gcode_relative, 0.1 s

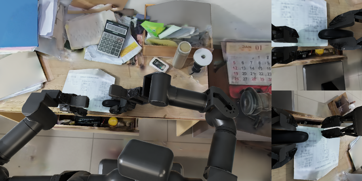R 370 163 37, 4 62 -78, 100 -6 0, 39. L 343 292 31, 6 -35 -93, -99 6 -9, 10. Camera 69 39 1147, 32 1 -95, 4 -100 0

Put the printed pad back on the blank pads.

T1 G91 G1 X4.7 Y-1.1 Z4.6 A2.6 B0.1 C-0.3 S0.0
T2 G91 G1 X0.0 Y0.0 Z0.0 A0.0 B0.0 C0.0 S0.0
